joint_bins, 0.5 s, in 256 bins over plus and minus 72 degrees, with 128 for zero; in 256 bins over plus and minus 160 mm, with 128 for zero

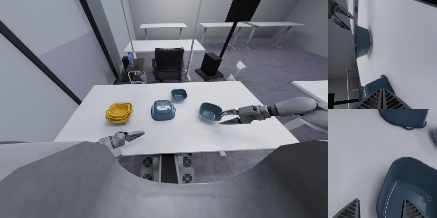R joints -101 -72 13 -81 17 28 62, 253 -383 111, 30 59 -75, 95 -10 30, 58. L joints 115 47 -14 -100 82 -51 31, 153 171 97, 47 -82 -31, -15 27 -95, 0. Base. Head 0 51. Camera -113 25 672, 63 0 -77, 0 -100 -1

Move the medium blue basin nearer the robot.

128 129 127 127 126 126 126 128 128 128 128 128 128 128 128 0 128 128 128 128 128
